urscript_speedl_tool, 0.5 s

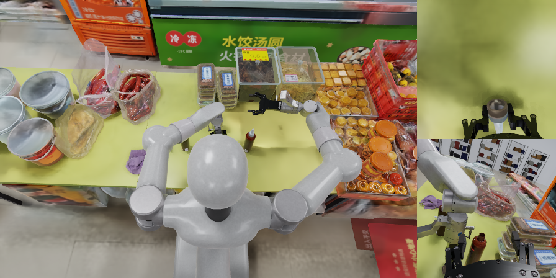R 212 948 716, -99 6 16, 13 -34 93, 69. L 73 1237 684, 12 99 3, -98 12 -15, 27. Camera 1258, 1 88 48, 100 -1 0

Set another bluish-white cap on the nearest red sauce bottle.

speedl(in_tool([0.000, 0.000, 0.000, 0.00, 0.00, 0.00]), a=5) # right
rq_move(0) # right
speedl(in_tool([-0.007, -0.009, -0.085, 0.06, -0.58, 0.13]), a=5) # left
rq_move(222) # left
